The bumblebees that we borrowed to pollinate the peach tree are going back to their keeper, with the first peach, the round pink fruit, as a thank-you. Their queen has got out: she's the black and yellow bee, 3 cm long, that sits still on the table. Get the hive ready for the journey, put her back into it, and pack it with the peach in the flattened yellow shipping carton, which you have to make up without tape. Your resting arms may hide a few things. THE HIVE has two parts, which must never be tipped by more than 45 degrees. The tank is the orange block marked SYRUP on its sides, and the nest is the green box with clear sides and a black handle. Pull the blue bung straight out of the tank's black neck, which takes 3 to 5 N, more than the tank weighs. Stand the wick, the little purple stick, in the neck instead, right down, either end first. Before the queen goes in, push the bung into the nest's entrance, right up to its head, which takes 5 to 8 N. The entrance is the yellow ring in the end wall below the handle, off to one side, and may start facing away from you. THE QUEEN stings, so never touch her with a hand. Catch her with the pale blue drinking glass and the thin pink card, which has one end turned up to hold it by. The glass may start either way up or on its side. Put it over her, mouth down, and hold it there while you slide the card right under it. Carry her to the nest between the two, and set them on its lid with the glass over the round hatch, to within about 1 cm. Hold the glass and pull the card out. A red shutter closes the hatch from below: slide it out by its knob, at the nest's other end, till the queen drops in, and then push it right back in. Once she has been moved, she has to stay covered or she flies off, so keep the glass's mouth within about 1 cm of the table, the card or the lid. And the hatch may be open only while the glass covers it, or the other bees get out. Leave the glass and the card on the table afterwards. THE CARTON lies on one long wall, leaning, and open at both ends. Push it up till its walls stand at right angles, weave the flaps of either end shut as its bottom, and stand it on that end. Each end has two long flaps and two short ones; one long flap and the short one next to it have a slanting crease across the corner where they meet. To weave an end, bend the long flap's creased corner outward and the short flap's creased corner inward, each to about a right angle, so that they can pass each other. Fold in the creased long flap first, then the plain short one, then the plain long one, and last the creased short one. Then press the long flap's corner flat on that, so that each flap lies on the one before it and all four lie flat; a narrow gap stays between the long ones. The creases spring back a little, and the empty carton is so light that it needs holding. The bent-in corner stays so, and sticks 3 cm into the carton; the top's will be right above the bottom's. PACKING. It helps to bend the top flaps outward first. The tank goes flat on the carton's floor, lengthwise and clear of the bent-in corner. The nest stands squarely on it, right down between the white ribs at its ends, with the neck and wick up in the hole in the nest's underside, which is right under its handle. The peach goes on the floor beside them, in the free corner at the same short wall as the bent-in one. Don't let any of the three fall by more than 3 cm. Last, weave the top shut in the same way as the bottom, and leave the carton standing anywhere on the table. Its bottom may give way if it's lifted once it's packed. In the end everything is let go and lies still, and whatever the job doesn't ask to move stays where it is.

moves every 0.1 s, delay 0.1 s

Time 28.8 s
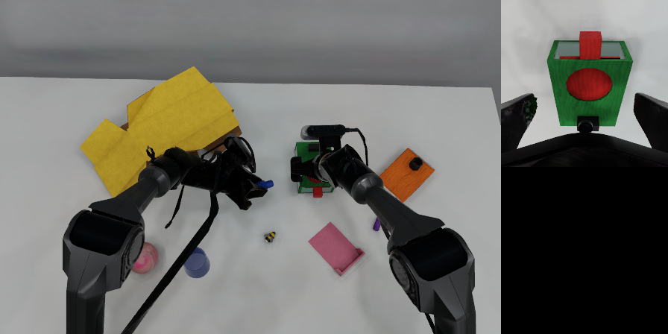C565 R546746367499592538400501495099 L513739351575566510463530588024

R496504496
R497504496
R497504496
R497503497
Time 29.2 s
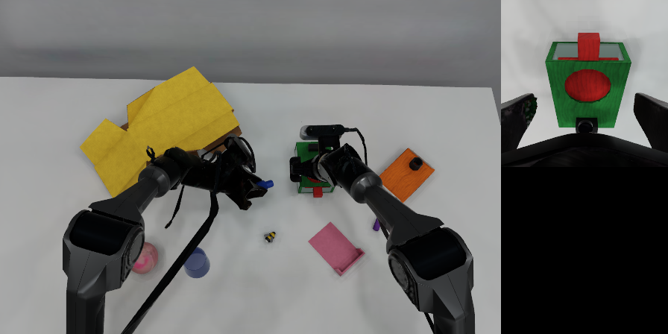C565 R546747366499593537400501495099 L513739351575566510463530588024

R498502498
hold
hold
hold
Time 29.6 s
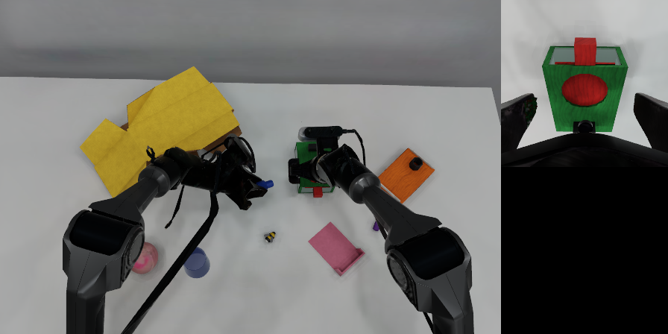C565 R545747366499593536400501495099 L513739351575566510463530588024

hold
R500510505
R500517509
R501519510
R501518510
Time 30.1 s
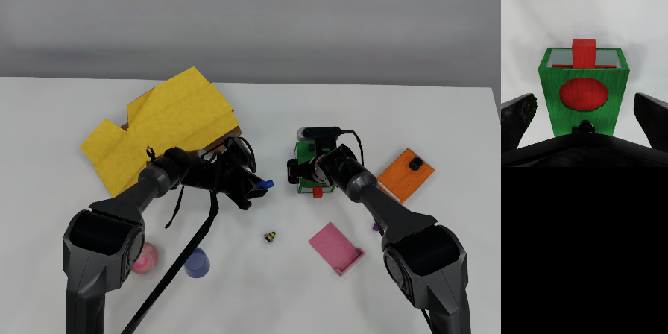C565 R545751366500594535400501495099 L513739351575566510463530588024

R501513511
R501510511
R501508510
R501506510
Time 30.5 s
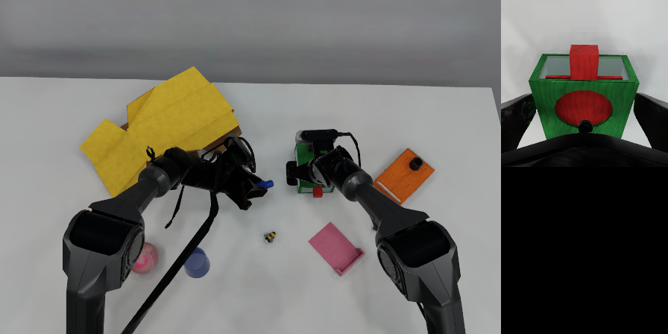C565 R545756368500594534400502495099 L513739351575566510463530588024

R501504509
R501504508
R501505509
R501505508
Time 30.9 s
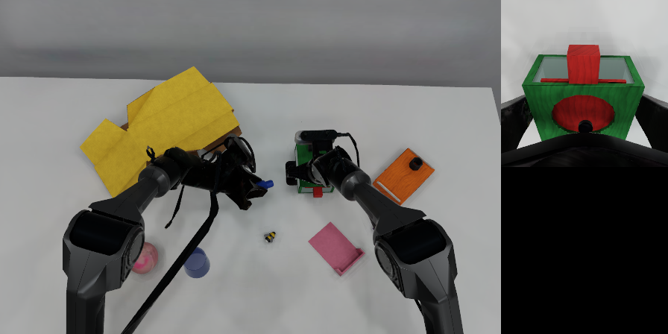C565 R545759369500594534400501495099 L513739351575566510463530588024

R502502507
R502500506
R502498506
R502498506
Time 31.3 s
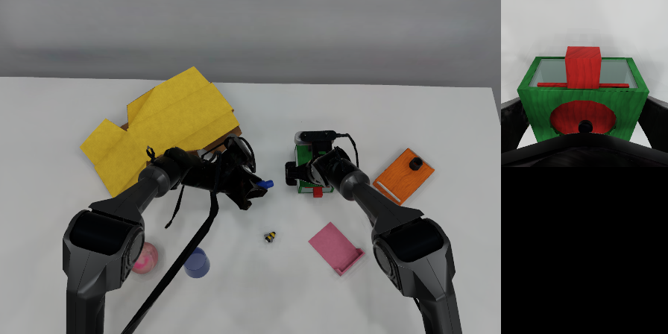C565 R545760369500594534400501495099 L513739351575566510463530588024

R502498506502501501460
R502498506502501501460
R501498505502500501460
R501498504502500501460
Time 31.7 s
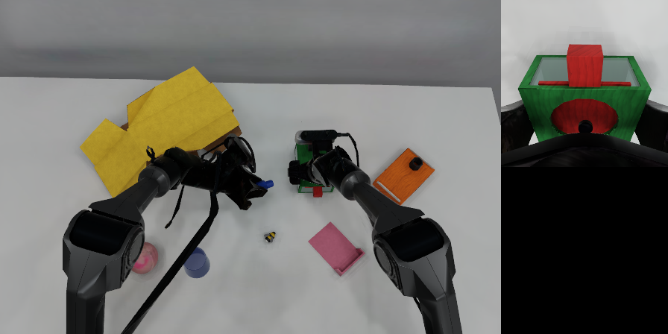C565 R545760370500594534400501496083 L513739351575566510463530588024

R501498504501500501460
R500499503501500500460
hold
hold
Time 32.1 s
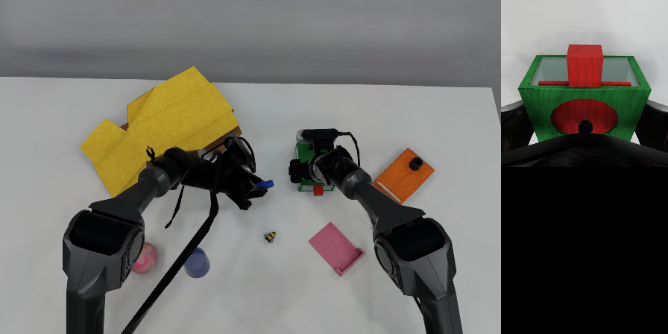C565 R545760371499594535400501496083 L513739351575566510463530588024

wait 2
R500492499500498500490
R500485498500496500490
R501486496500490500490
R503487493500485500490
R504489492500481501490
R504490493501478501490
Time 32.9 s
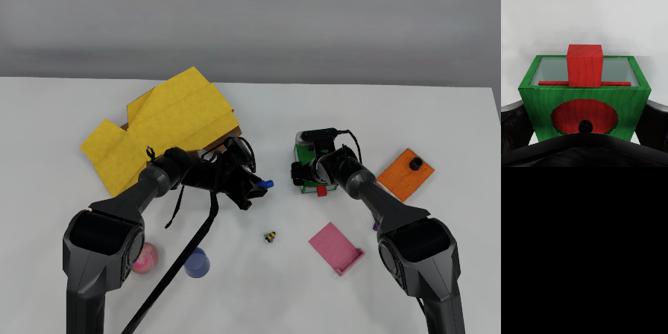C565 R546759369495594534402502481083 L513739351575566510463530588024

R503490493502477501490
R502489494502476501490
R502489494502476501490
R502490493502476501490
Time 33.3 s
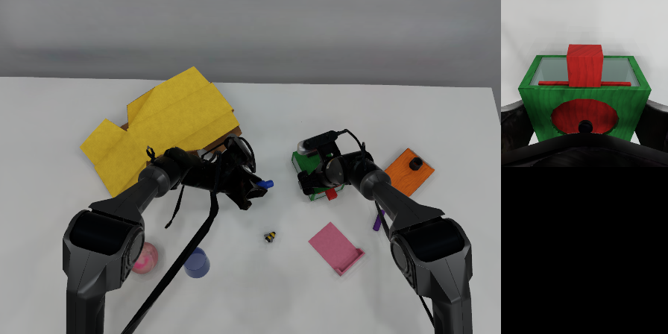C565 R548758366486594530411501455083 L513739351575566510463530588024

R502490492501477502490
R502491492501477502490
R502491491500476501490
R502491488500476501490
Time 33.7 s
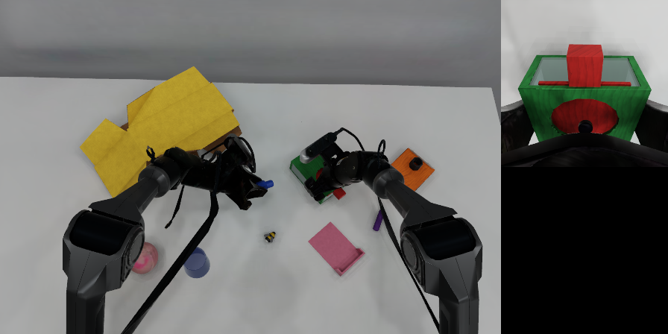C565 R549758365478594528423501436083 L513739351575566510463530588024

R502491487499476501490
R502491487499476501490
R501491487499475502490
R501491488499475502490
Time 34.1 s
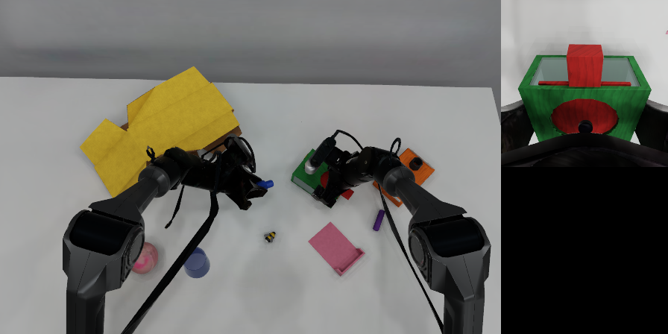C565 R551758362472594521443501418083 L513739351575566510463530588024

R500491489499475502490
R500493488499476502490
R500496486498476502490
R501497485497476502490
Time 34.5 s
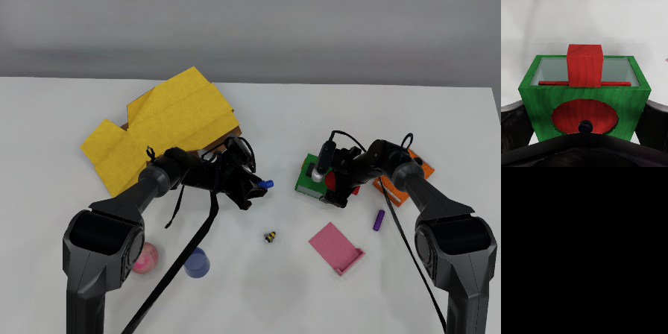C565 R552756361467593514467503406083 L513739351575566510463530588024

R501496485497475502490
R501496485497475502490
R501496486497478501490
R501497486497480501490
